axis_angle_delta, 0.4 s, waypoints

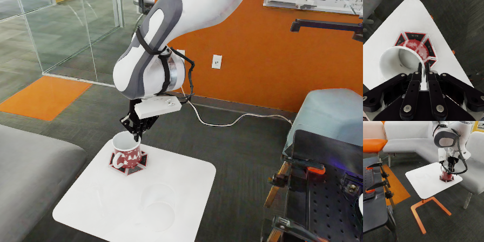R 661 -86 91, 8 14 -99, -49 -86 -16, 9. Camera 312 412 632, 29 -73 -61, -91 -40 5

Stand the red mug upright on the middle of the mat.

position: -0.1 0.1 -0.2; rotation: -0.61 -0.18 -0.77 0.4; gripper: 6.0
